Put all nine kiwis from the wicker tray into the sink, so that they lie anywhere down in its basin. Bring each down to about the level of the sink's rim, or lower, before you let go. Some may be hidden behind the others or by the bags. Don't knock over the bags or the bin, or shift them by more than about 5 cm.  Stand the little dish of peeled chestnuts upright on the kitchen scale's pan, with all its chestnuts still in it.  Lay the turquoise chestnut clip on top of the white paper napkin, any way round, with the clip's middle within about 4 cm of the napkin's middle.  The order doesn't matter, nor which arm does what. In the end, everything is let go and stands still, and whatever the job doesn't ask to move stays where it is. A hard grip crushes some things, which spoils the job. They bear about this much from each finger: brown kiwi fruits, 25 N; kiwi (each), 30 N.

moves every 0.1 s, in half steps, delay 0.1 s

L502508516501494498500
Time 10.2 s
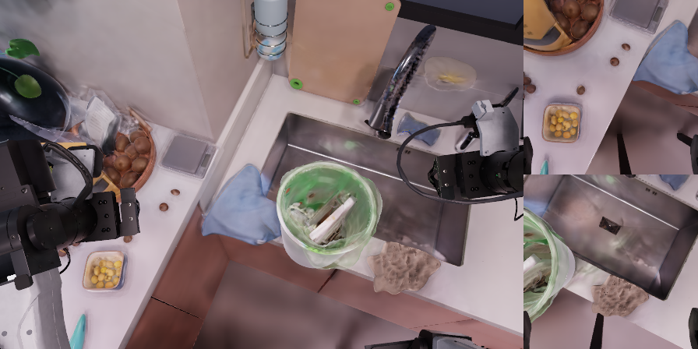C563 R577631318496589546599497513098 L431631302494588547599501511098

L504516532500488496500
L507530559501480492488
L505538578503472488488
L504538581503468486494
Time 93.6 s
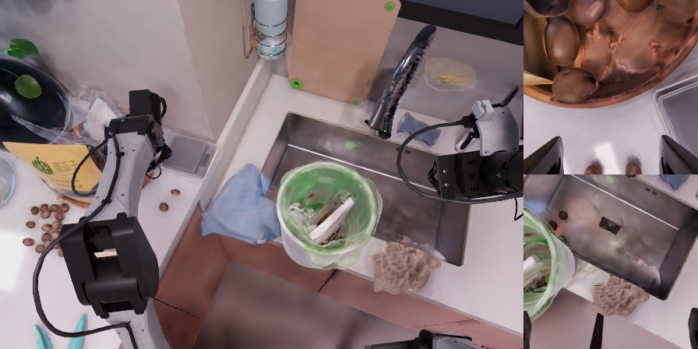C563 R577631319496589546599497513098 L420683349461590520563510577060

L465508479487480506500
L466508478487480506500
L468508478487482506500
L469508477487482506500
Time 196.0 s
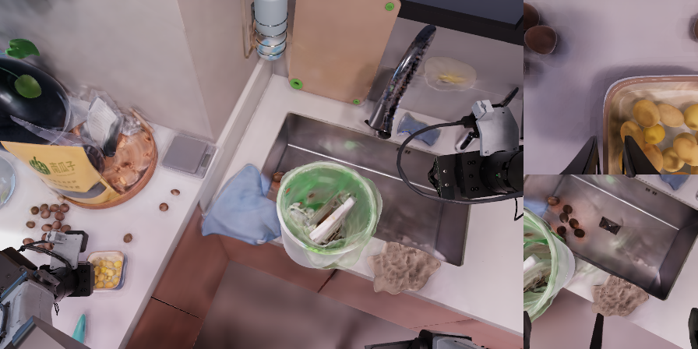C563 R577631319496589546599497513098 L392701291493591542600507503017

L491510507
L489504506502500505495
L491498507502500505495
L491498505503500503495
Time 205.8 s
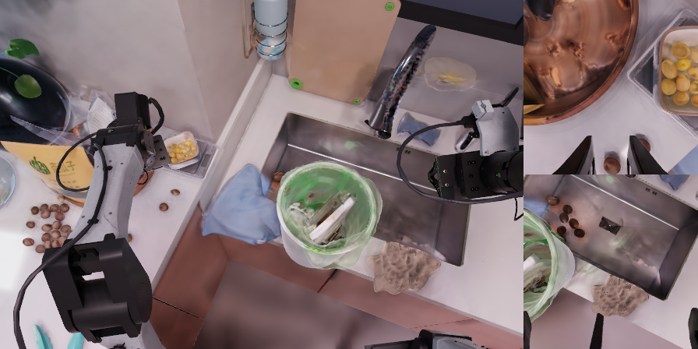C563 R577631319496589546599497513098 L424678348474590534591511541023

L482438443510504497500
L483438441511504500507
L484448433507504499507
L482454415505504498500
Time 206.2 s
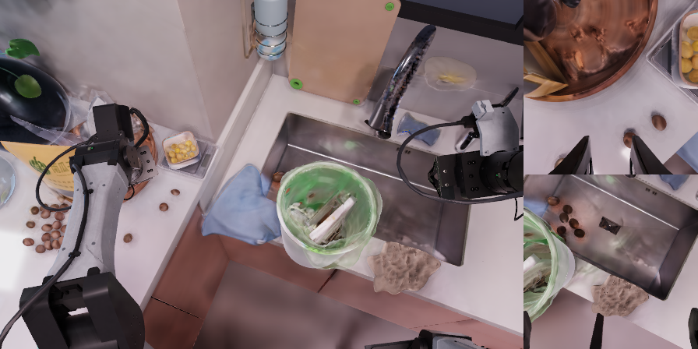C563 R577631319496589546599497513098 L421672338474590536591509541027

L483454435507502499500
L484458433507504499500
L484466429505504498500
L477472413503504497500
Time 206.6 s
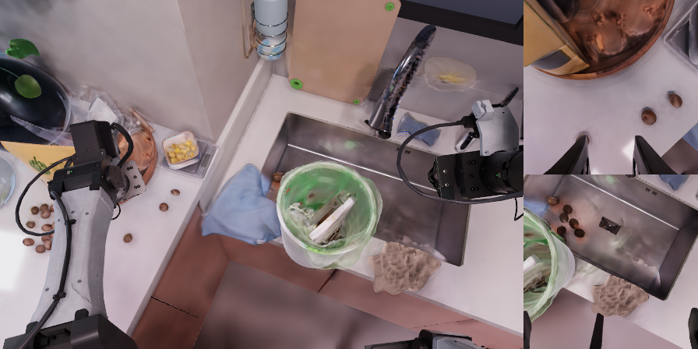C563 R577631319496589546599497513098 L418667329474589537590508543029

L482470432505504498500
L484472433507506499500
L485482429507506499500
L478486416505506498500
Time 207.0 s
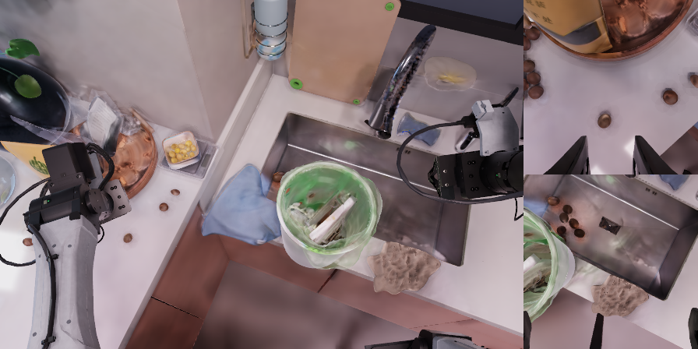C563 R577631319496589546599497513098 L413666316474589537589507544029

L482482437507506499500
L483482441509508499505
L485490436507508499505
L480496421505508498500
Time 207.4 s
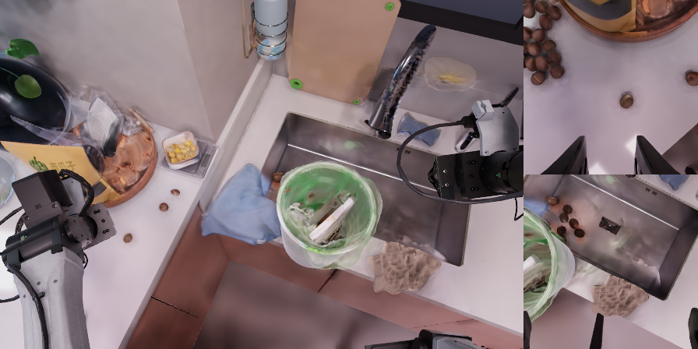C563 R577631319496589546599497513098 L408666304474589538589506546032

L483488439506508500500
L488492444509510499500
L487500441507512499500
L482506428507510499500
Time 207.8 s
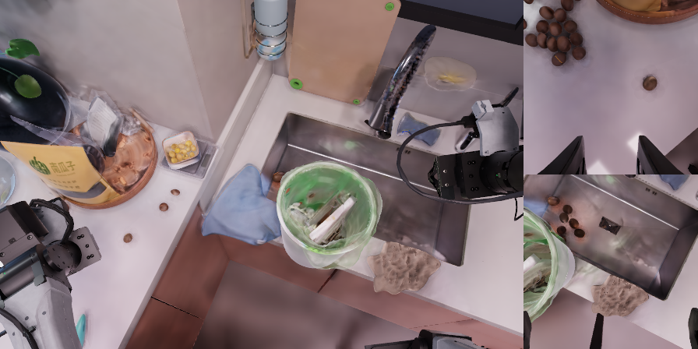C563 R577631319496589546599497513098 L403667293474589538588506548033

L485496446508510501500
L491498449508512501500
L488502445509512499500
L482508432509512499500
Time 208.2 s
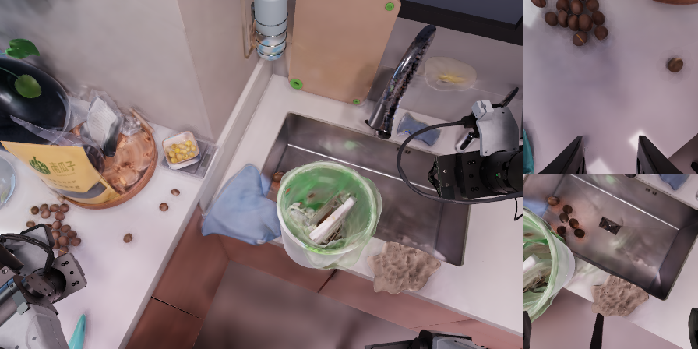C563 R577631319496589546599497513098 L398669283474589538587505549033

L488502450509512499500
L492502456510516502500
L491504453510516502500
L483512439511512500500
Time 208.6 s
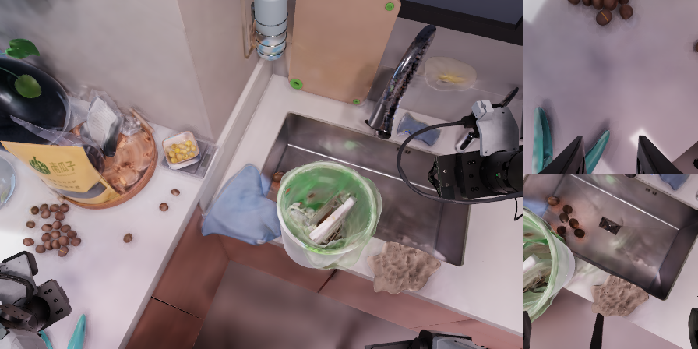C563 R577631319496589546599497513098 L392672271474589538586503550033

L489506457510512502500
L490512461509514499500
L487516458509516499500
L480520449511512500500
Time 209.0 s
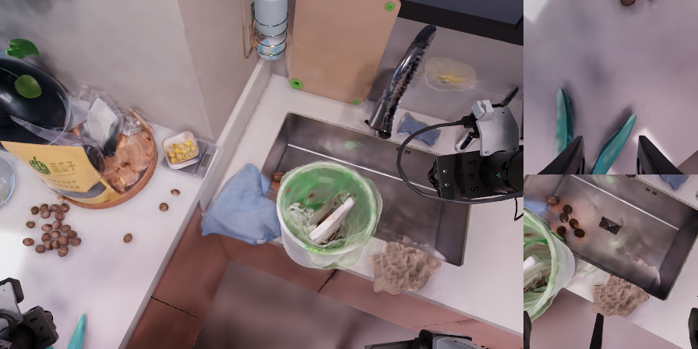C563 R577631319496589546599497513098 L388675261474588539586503551034

L486514460511512500500
L490508472512514503500
L490504481511514504500
L489502480511512504500
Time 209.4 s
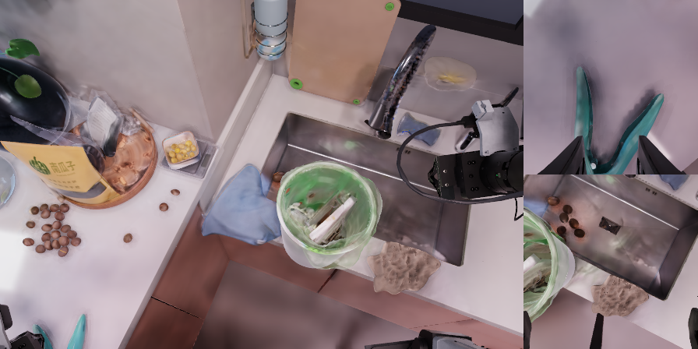C563 R577631319496589546599497513098 L384679251476589540586500551034

L489496485510510506500
L489492491510510506500
L489488496510508506500
L490486498510508506500
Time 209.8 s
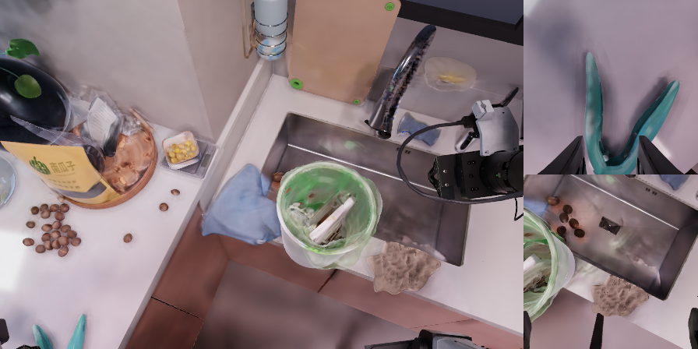C563 R577631319496589546599497513098 L383682247478589541587499550034

L488484497510506506500
L486482497510506508500
L484482496510506508500
L487478501510506508500
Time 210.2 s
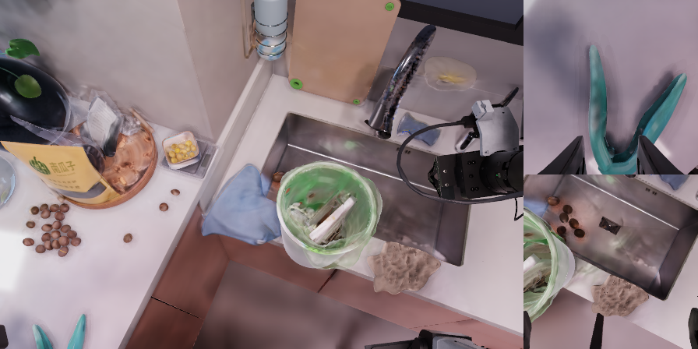C563 R577631319496589546599497513098 L382684245479589541587498549034

L489476506510506508500
L492474510510504508500
L492476510510504506500
L492476510510504506500
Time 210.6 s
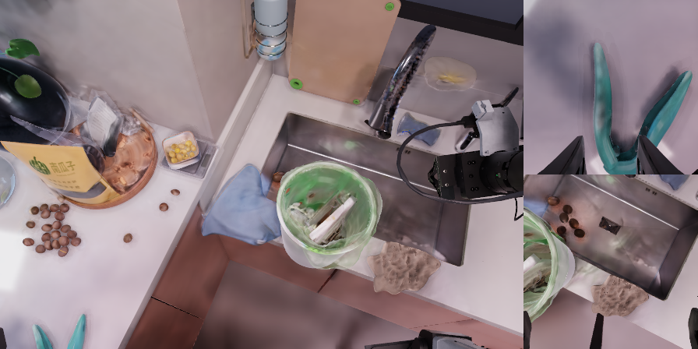C563 R577631319496589546599497513098 L381684244478588541587499549034

L494476510510504506500
L496480509509504506500
L501488507506502502500
L505492504
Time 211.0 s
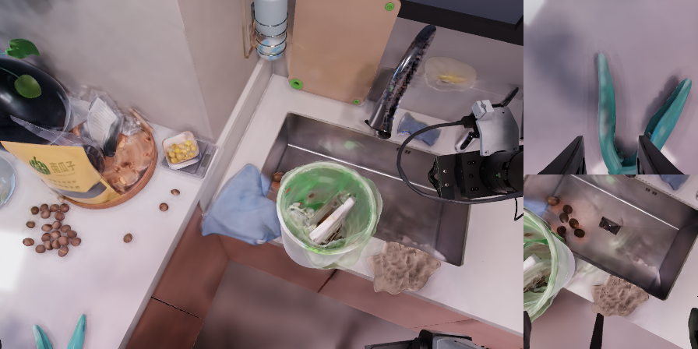C563 R577631319496589546599497513098 L380682245477586545588499548034

L504494501
L503494499
L501494498
L499496497
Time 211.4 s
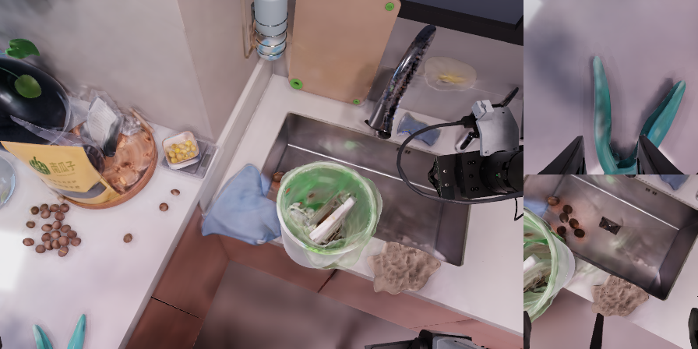C563 R577631319496589546599497513098 L381682245477586546588498547034

hold
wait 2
L494514504
L491528507
L484554517500498500505
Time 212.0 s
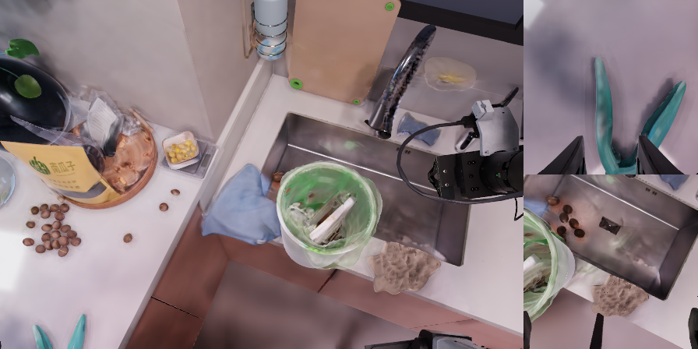C563 R577631319496589546599497513098 L380681245476586546588500547034

L482582523500496496505
L489580522500496494500
L486578514500496496500
L484570508497494501500
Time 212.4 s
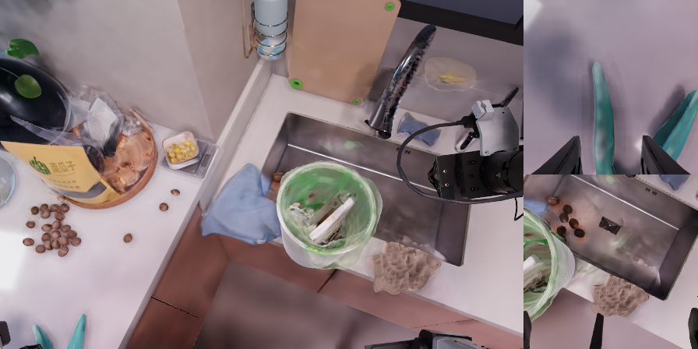C563 R577631319496589546599497513098 L378689248476585547588499547038

L486568507
L495566507
L496558500
L498554499
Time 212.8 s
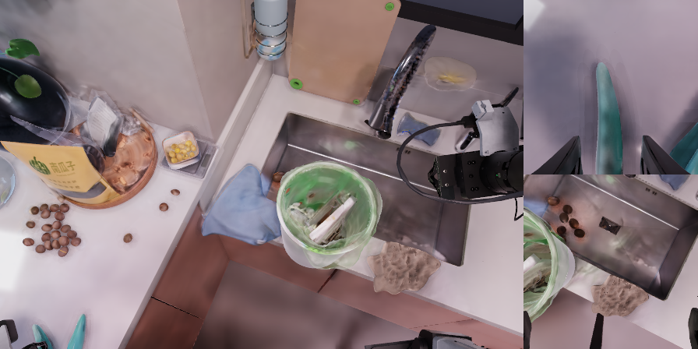C563 R577631319496589546599497513098 L376696249475585547588500548038

L503548499495498496500
L504544500496498494500
L507542499496498494500
L511544500496498494500
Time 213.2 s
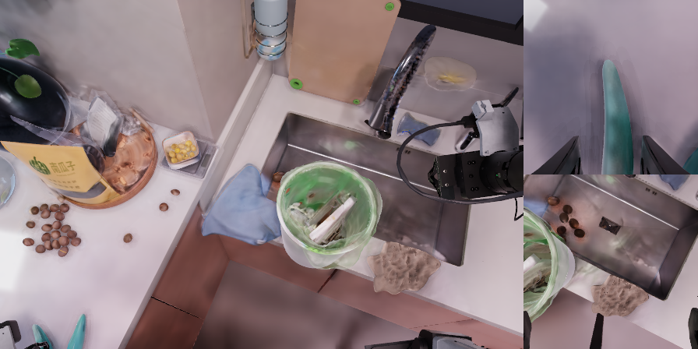C563 R577631319496589546599497513098 L375700249473584546588501548038

L513546499497498492500
L513546499497498492500
L513540501496498494494
L513534501496498494494
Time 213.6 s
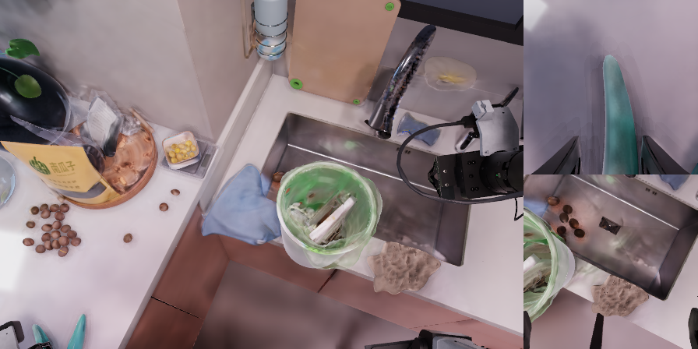C563 R577631319496589546599497513098 L375703249474585546588501548037

L513528501496498494495
L513526499497498492500
L515526500497498492500
L515526500497498492500
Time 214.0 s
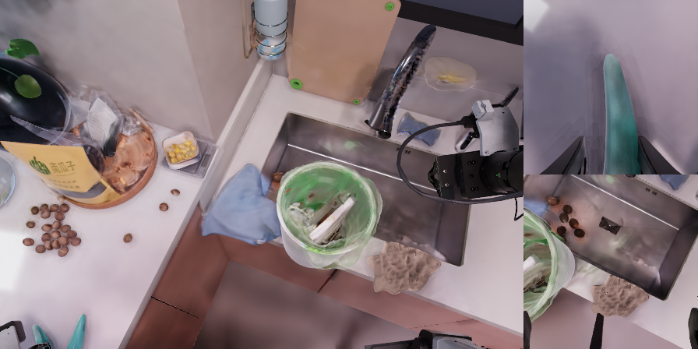C563 R577631319496589546599497513098 L375703249473584546587501548032

L515524500499498493494
L509516499498498495494
L503506499499500497488
L498500499500500500488
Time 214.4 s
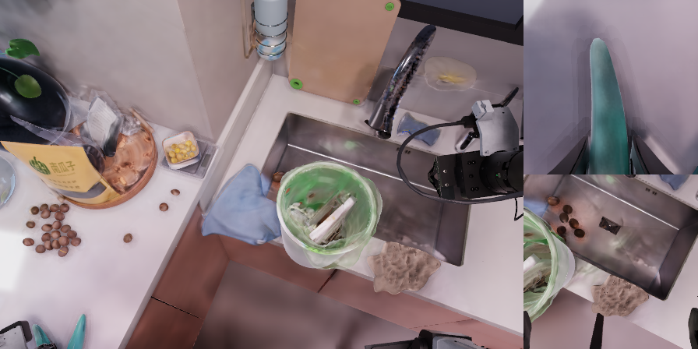C563 R577631319496589546599497513098 L377706249476586545587499549024

L500498500500500500488
L500498500500500500489
L500498500500500500494
L500498500500500500494
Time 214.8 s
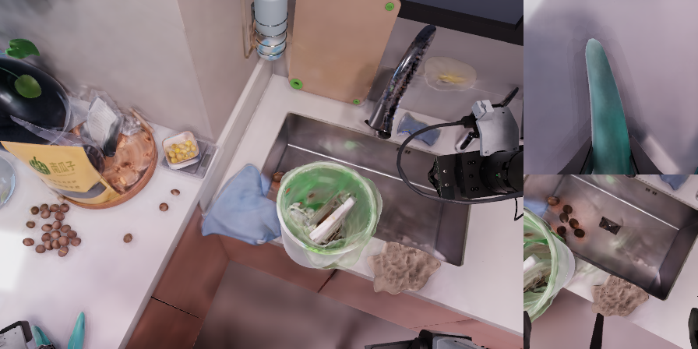C563 R577631319496589546599497513098 L377707249476586545587499549019

L500498500500500500494
L500498500500500500504
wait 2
L499482502500500500490
L500466500
L498434499
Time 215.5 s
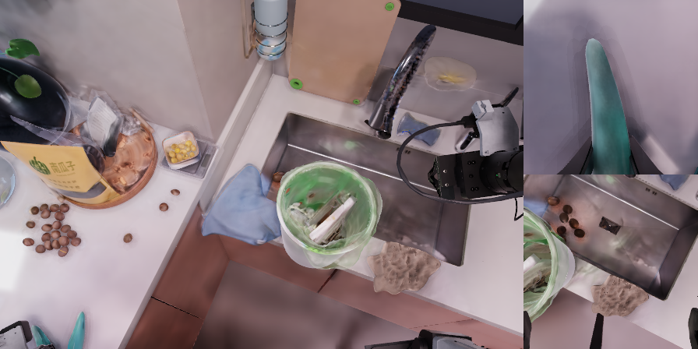C563 R577631319496589546599497513098 L377706249476586545587498549019

L489404500
L465386490501494507490
L451388482501486503490
L441416474501480498490
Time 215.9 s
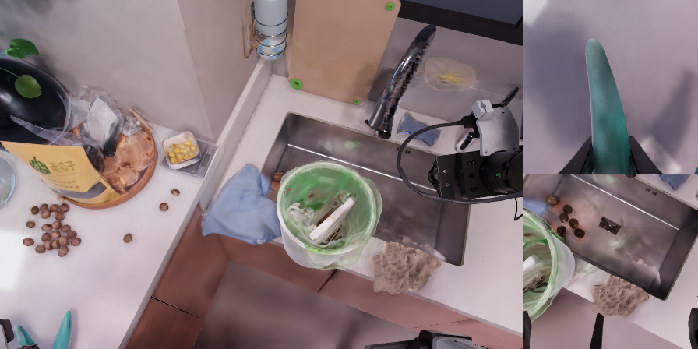C563 R577631319496589546599497513098 L373694249474586544587501550019

L437440468502474494490
L433462464503472493490
L455482473501478492490
L448478473501478496490
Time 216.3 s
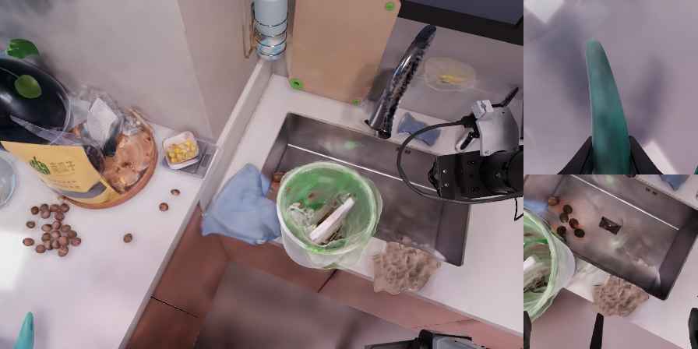C563 R577631319496589546599497513098 L362684245469586541581500559019

L441472470501476498490
L420464463500474500490
L437470470501478503490
L437476468502476501490
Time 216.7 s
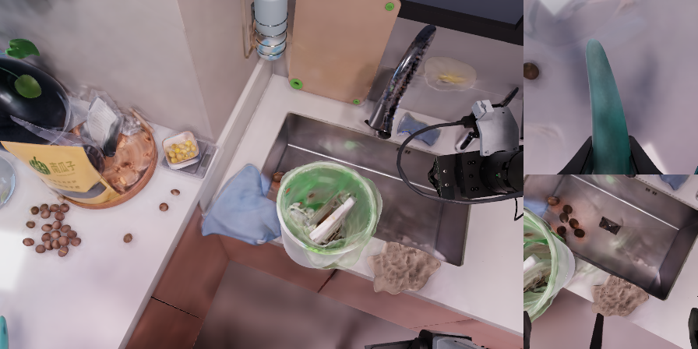C563 R577631319496589546599497513098 L354681242467586539575499566019

L436482466501472498490
L417480460500466500490
L410484455499460502490
L411488453499456502490
